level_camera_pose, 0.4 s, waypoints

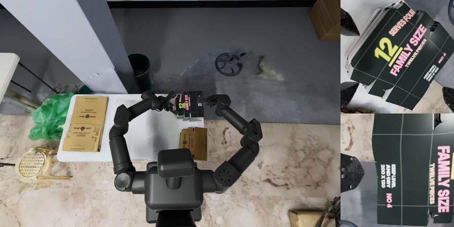R 309 1198 520, -6 97 25, 0 -26 97, 0. L 41 1208 464, 55 83 8, 50 -25 -83, 82. Camera 1314, 0 94 33, 100 0 0
R577800380494597525500474597000 L510802366555583508550475417082

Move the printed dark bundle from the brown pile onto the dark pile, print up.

R578796380494597525500475597040 L509798365555583508550474418108
